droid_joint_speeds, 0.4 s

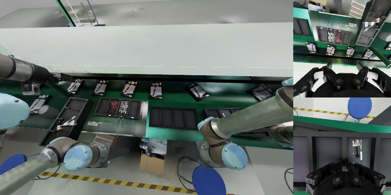R joints 18 -77 137 -151 -90 -70, 249 -734 107, 0 1 -100, 1 100 1, 15. L joints 73 -126 113 -104 -82 -16, 374 474 543, 46 1 -89, -2 100 0, 87. Camera 43 9 916, 49 4 -87, -1 -100 -5

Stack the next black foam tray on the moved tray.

[0.00, -0.16, -0.04, 0.20, 0.00, 0.00, 1.00, 0.00, 0.00, 0.00, 0.00, 0.00, 0.00, 0.00]
